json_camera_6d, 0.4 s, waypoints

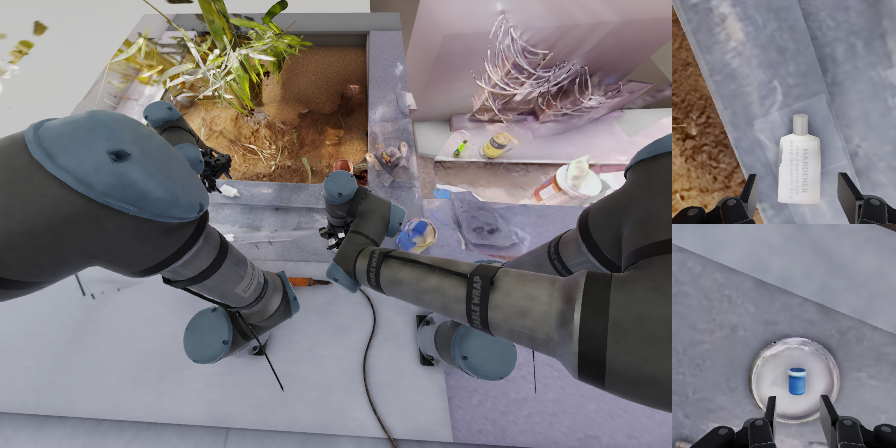R 15 40 753, 2 40 92, -94 32 -12, 37. L -423 -150 812, 2 39 92, -40 84 -35, 65. Camera 764, -2 -39 -92
{"right": {"position": [0.015, 0.040, 0.753], "rotation": [0.341, 0.858, -0.384, -0.940, 0.321, -0.119], "gripper": 0.037}, "left": {"position": [-0.423, -0.150, 0.812], "rotation": [0.914, 0.363, -0.180, -0.404, 0.845, -0.350], "gripper": 0.065}}

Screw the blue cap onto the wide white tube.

{"right": {"position": [0.016, 0.058, 0.782], "rotation": [0.316, 0.870, -0.380, -0.949, 0.299, -0.105], "gripper": 0.029}, "left": {"position": [-0.416, -0.128, 0.844], "rotation": [0.907, 0.377, -0.185, -0.420, 0.837, -0.350], "gripper": 0.049}}
